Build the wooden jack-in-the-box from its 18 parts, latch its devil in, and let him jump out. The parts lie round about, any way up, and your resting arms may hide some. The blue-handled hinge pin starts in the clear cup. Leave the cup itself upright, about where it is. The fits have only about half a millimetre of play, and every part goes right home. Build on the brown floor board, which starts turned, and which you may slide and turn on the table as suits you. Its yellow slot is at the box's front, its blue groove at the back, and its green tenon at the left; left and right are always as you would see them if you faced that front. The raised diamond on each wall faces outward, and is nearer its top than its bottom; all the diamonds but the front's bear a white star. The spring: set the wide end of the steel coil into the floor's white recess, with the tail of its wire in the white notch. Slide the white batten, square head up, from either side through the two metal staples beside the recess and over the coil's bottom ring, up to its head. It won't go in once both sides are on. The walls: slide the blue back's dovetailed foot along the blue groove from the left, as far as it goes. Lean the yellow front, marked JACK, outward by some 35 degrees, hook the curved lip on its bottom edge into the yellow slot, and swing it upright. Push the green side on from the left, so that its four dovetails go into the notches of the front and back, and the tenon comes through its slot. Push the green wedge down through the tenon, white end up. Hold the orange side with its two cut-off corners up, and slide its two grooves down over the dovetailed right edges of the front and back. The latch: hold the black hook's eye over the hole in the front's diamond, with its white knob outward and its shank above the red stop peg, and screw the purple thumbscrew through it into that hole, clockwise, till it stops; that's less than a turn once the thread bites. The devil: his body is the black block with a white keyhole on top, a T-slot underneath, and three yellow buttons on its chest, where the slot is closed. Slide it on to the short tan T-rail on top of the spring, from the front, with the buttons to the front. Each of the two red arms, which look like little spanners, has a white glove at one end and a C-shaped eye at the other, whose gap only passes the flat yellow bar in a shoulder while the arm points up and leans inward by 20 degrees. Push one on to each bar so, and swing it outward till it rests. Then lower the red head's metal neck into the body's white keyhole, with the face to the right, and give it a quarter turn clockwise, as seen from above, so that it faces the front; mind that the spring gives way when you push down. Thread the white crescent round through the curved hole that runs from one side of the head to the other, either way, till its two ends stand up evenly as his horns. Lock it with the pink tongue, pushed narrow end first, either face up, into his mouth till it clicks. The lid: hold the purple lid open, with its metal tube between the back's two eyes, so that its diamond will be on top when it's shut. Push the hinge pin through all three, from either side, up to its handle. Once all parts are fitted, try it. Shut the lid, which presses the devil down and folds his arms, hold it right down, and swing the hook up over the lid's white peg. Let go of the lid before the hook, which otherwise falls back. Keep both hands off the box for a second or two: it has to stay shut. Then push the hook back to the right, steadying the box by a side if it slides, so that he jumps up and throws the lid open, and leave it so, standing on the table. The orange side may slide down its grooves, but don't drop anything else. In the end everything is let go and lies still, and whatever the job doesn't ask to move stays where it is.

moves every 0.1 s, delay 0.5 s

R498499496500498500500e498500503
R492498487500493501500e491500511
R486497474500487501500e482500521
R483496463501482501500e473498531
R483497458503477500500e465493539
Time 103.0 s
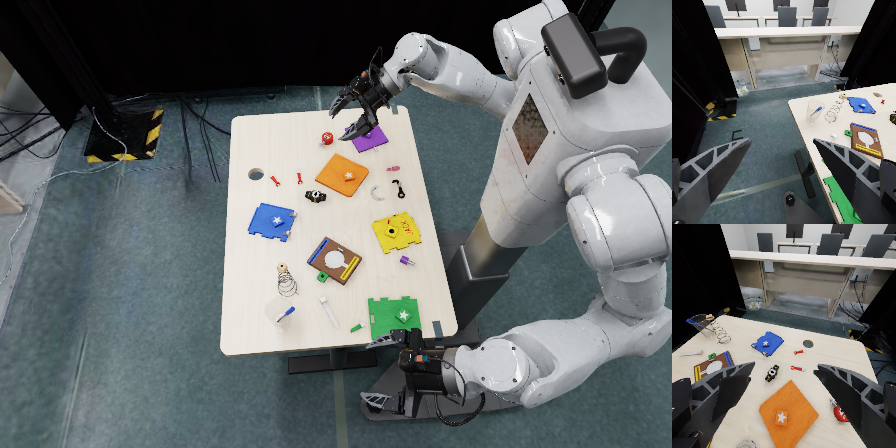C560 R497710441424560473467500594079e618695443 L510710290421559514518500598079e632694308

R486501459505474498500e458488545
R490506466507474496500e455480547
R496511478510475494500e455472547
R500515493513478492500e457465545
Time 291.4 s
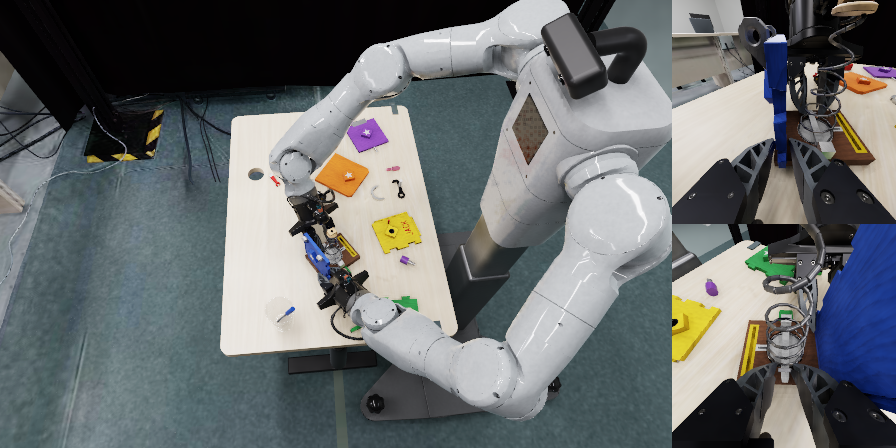C560 R490763382534582454419500441023e524657433 L488762364449549571581501558017e559672278

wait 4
R498498502 L505495493
R497496504 L510489485
R495492509 L512486482499500500500
R494488513 L512485484
R495482519501502501500 L509484487499499498531
R498477523502504502500 L505484488498499497531
R504471532503506504500 L505475487497498494519
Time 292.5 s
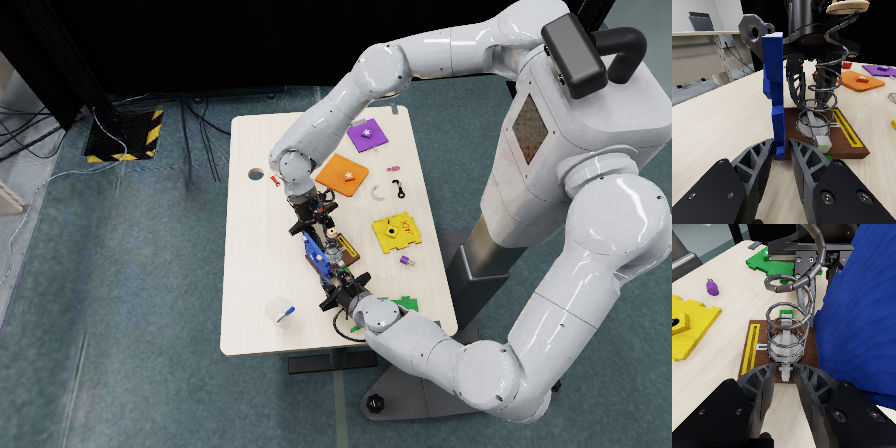C560 R490763382534582454419500441023e524657434 L490762361449549570581501558017e560671276

R508467536504508505500 L509470482496498492500
R511468534504508504500 L511472491495498492500
R510471528503507503500 L512480501495497492500
R509475525502507503500 L513483508496498492500
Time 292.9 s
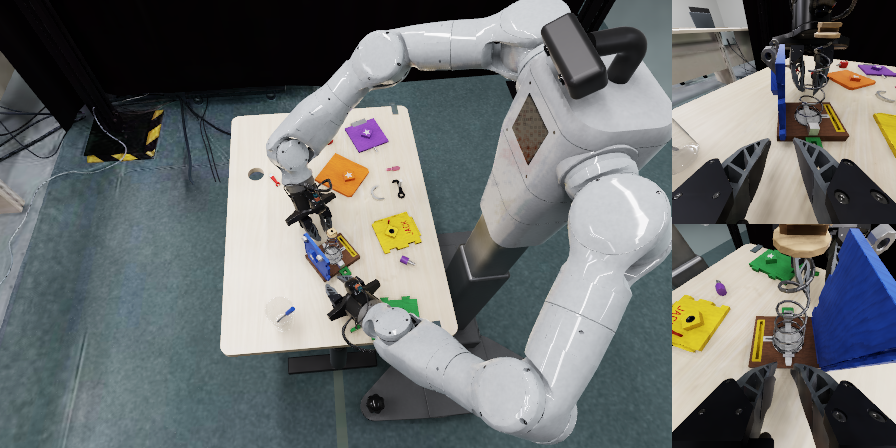C560 R488757388532583454418500443023e524651440 L495757354449552569581501559036e565665269

R508476526502507504500 L514490512495497492500
R509476526502507504500 L515493518494496492500
R508476525502507503500 L518495522495497491500
R508476525502507503500 L520495524494497490500
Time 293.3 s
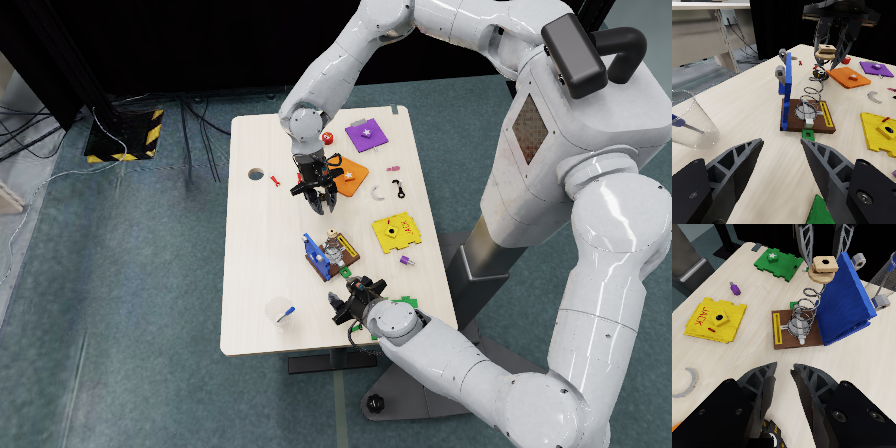C560 R491746401522587455412498452023e528636458 L499749349454563562578496562047e569656262

R508475526502507504500 L521496525492496490500
R507481519501505503500 L516495523495498493500
R504487512500504502500 L518496523495497492500
R504490510500503502500 L523499524491494489500
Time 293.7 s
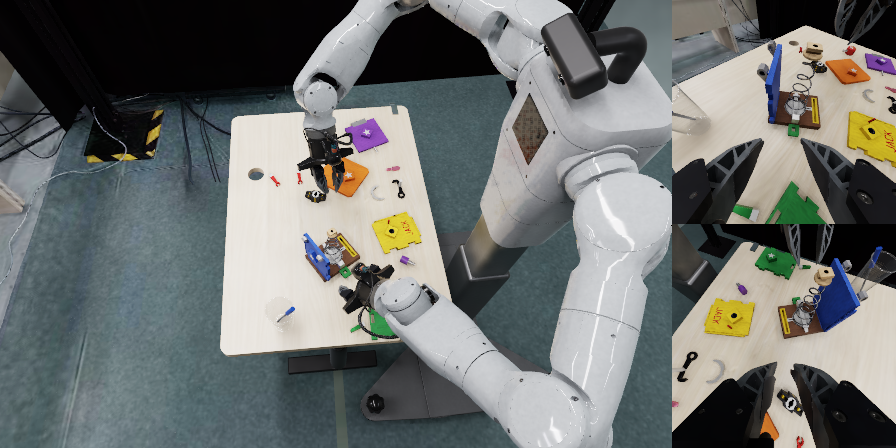C560 R494736412513589456408495461023e537627471 L506747352460575553573492567047e568655262

R504494508 L518496523495498493500
R502498503 L517496522495498493500
L522500521491494490500
L516497522495497493500
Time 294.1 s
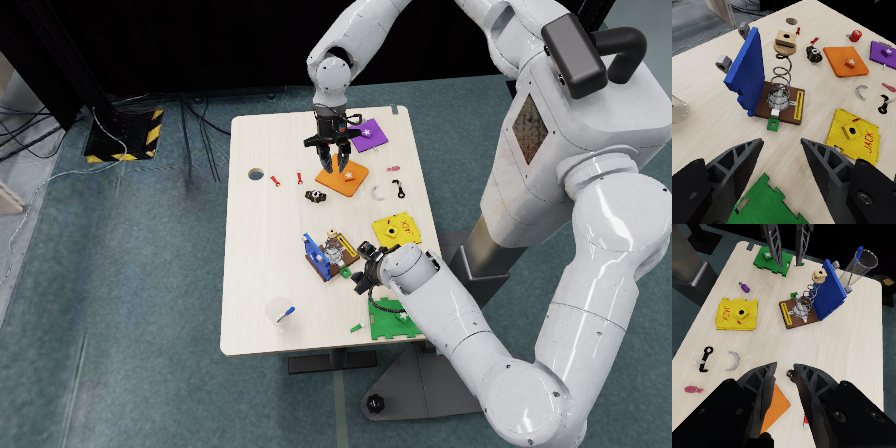C560 R497728421505590458405491469023e548623481 L513747360468585542568489573047e562657267

L515498520494496493500
L520500521490493491500
L516498521495497494500
L511501522495497495500
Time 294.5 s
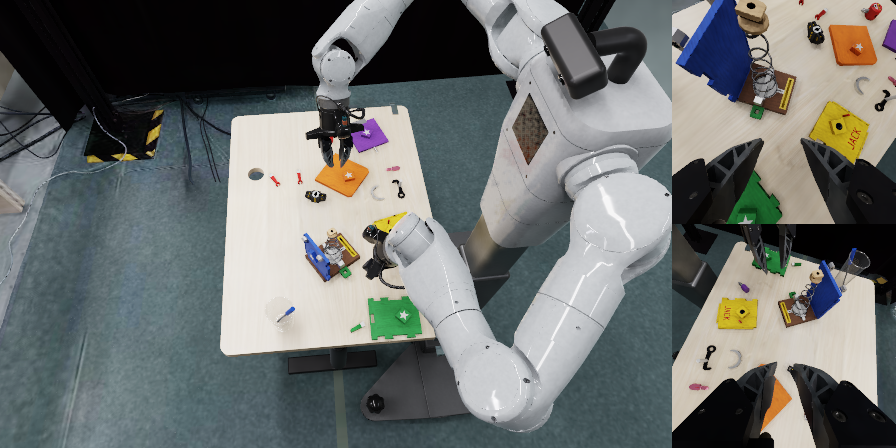C560 R497726423503590457405489471023e552623484 L522747367477593529560490579047e555662275

L513505525492494493500
L512503526494496494500
L505505521495497496500e482493533
L502506520496497497500e481488532
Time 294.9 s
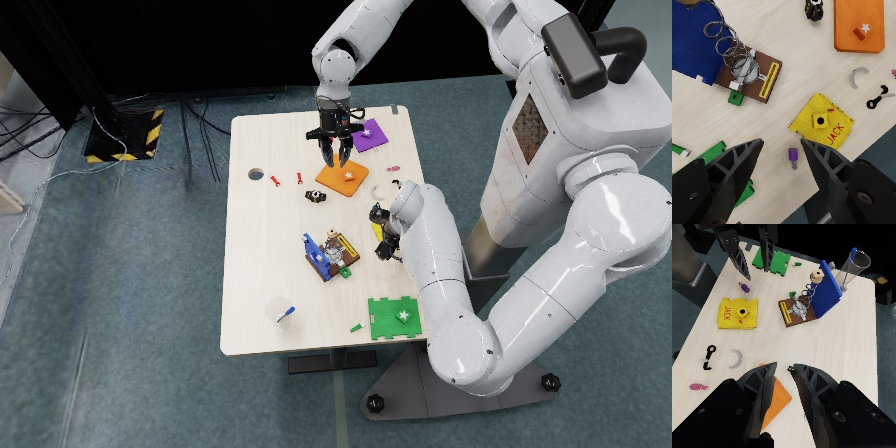C560 R497726423503590457405490471023e552623484 L530747375487597518554492584047e548668288

L499505517496499499500
L500505513497499498500
L501504511498499498500e490490519
L501503508e489485515
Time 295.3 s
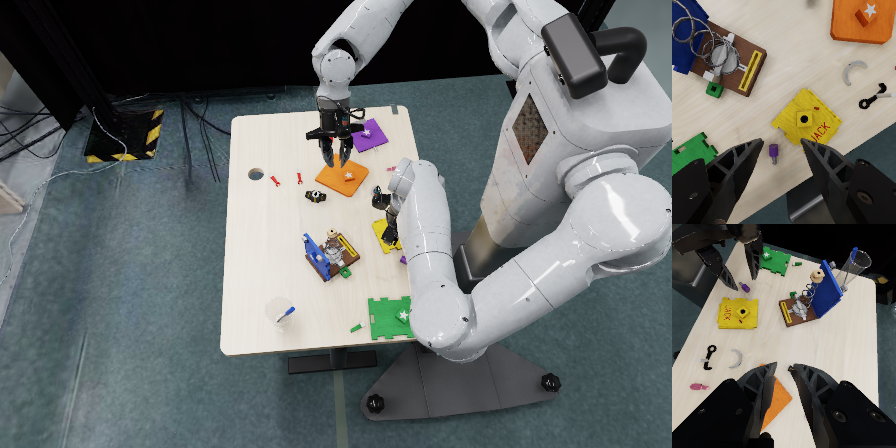C560 R497726423503590457405490471023e552623483 L535748384495600508548496588047e542671301

L498501505498499501500
L499502505
L500501506499500499500
L501502505e493488511
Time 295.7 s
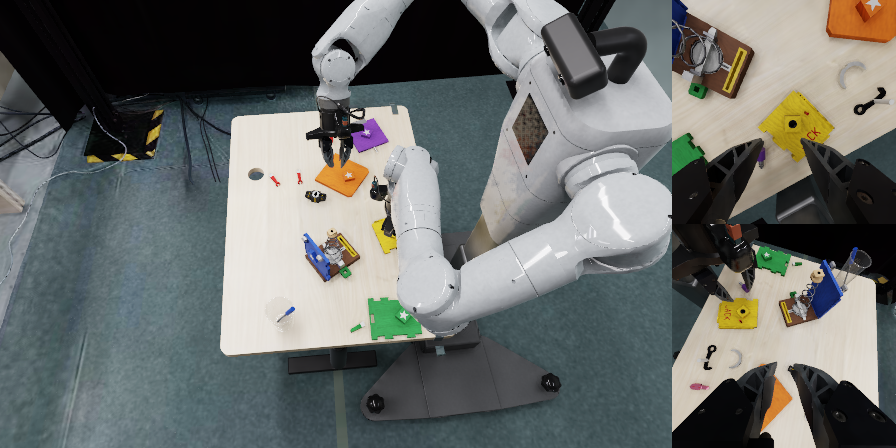C560 R497726423503590457405490471023e552623483 L536751390498600503546498589047e537668311

L501501505499499499500e492485512
L497501503
L498501504
L500500503
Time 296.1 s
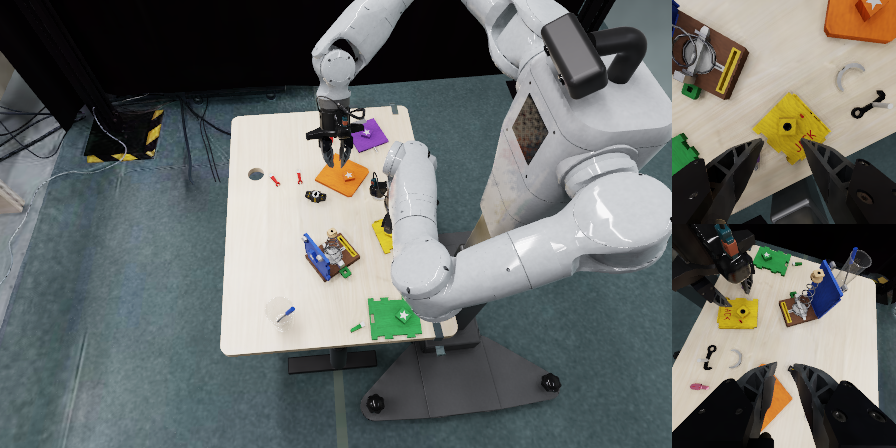C560 R497726423503590457405490471023e552623483 L536752393498600501545500589047e535665316

L501500502e497494504
Le497494504
hold
hold
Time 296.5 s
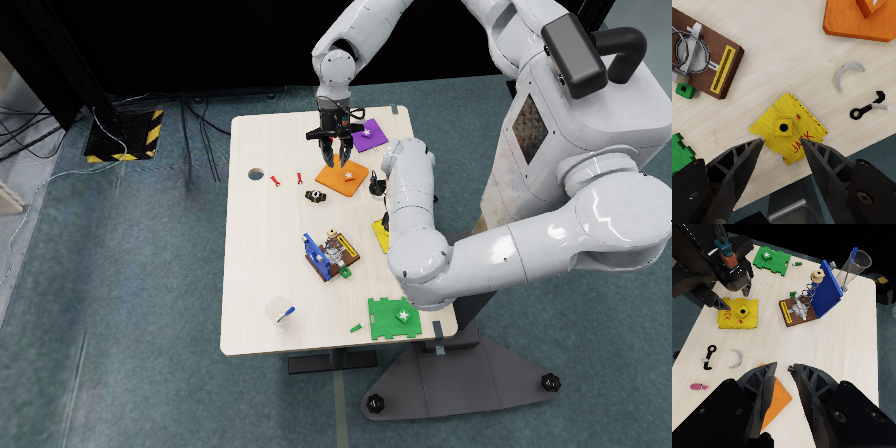C560 R497726423503590457405490471023e552623483 L536752394499600500544500590047e533662320

hold
hold
hold
hold
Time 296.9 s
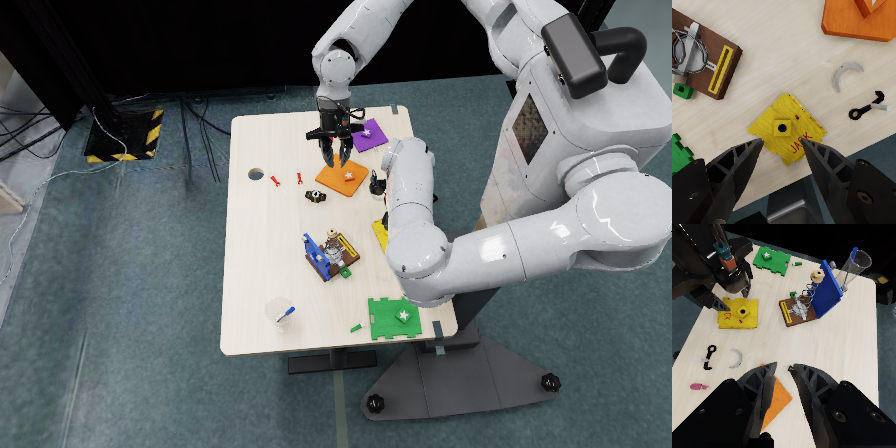C560 R497726423503590457405490471023e552623483 L536753395500600500544500590047e532661321

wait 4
L500506500
L500513500
L501519499
L502519498
L502517498e501503506
L502512499e500501505
L500509499
L499508499
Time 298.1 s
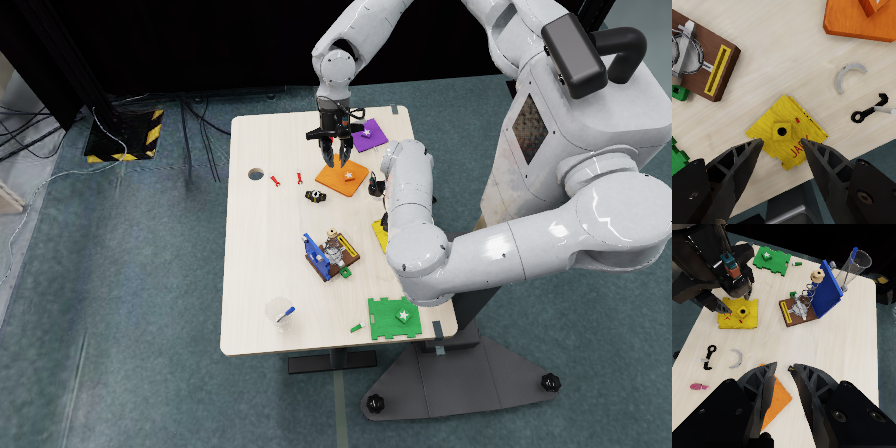C560 R497726423503590457405490471023e552623483 L536756395499600500544500590047e533662322

L501508499
L501507500
L502505500
L501505500
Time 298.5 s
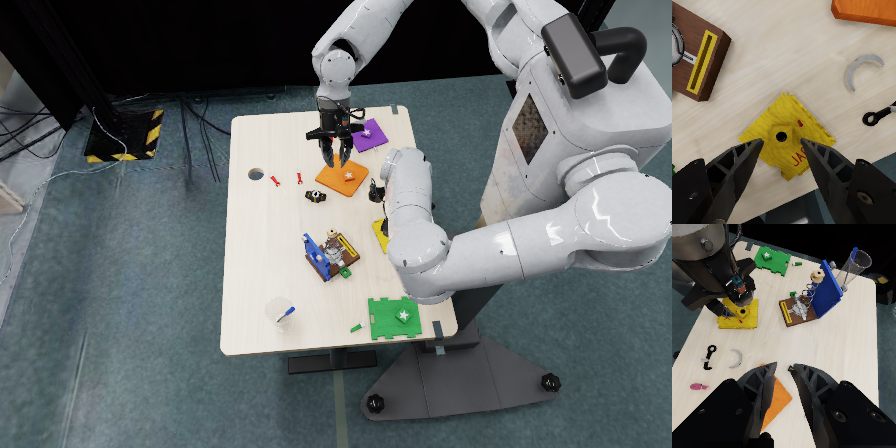C560 R497726423503590457405490471023e552623483 L536761395500600500544500590047e533663323

L501506500
L501506499
L501504499499501499460
L501502500499501499460
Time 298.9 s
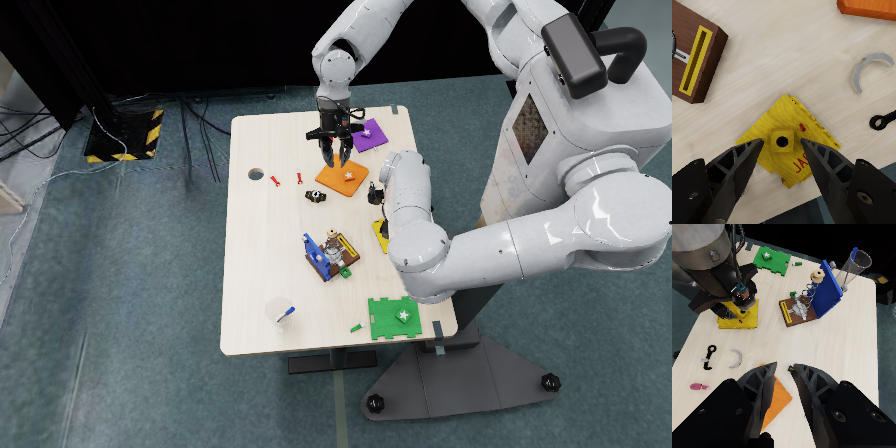C560 R497726423503590457405490471023e552623483 L536764395499600500544500590047e534664324

L501501500500500500466
L501501499500500500471
L501501499500500500471
L501501499500500500471
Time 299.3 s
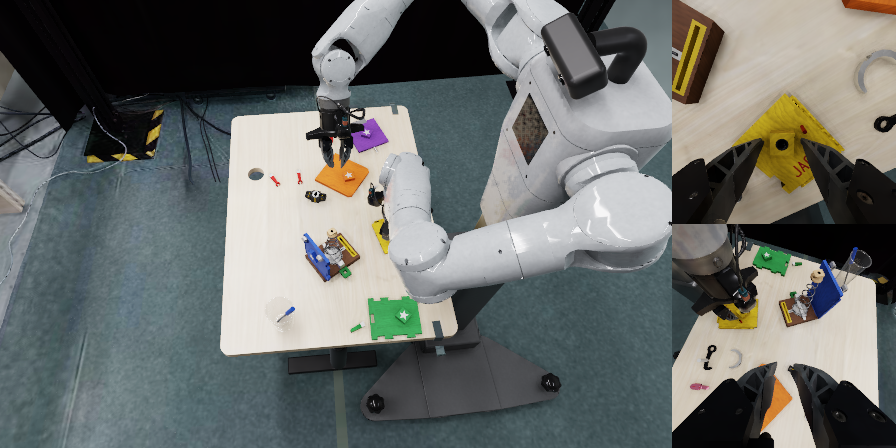C560 R497726423503590457405490471023e552623483 L536766395500600500544500590040e534665324

hold
hold
hold
hold
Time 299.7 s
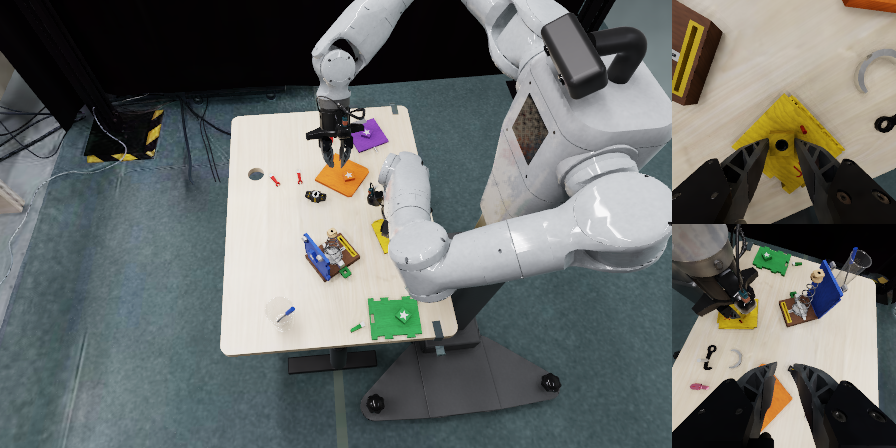C560 R497726423503590458405490471023e552623483 L536766395500600500544500590030e534665325

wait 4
R501499497500502498500
R501498494500504497500
R500495489499508494500 L501496499
R501493484498512492500 L501491499
R500492481498513491500 L498481500501501500490
R501492480497514489500 L495475500502502501490
R501492480497514489500 L490472495505506503490
R501492481498514489500 L488472491507509504490
R501492480499514489500 L485475486508512505490
